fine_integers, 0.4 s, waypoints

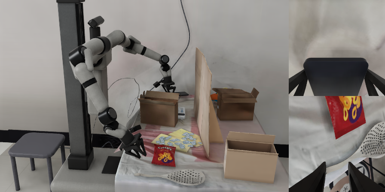R 303 -495 82, 59 7 -80, 79 -27 56, 33. L 398 445 46, 14 0 -99, -38 92 -5, 81. Camera 450 -1750 826, -10 93 -34, 99 11 0
30287,-49532,8179,21377,16681,7660,3252,39814,44469,4609,-5915,29413,-402,8089

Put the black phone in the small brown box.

33462,-35594,14215,17543,22026,9239,3424,38017,31699,12464,-3373,29916,-5020,3996
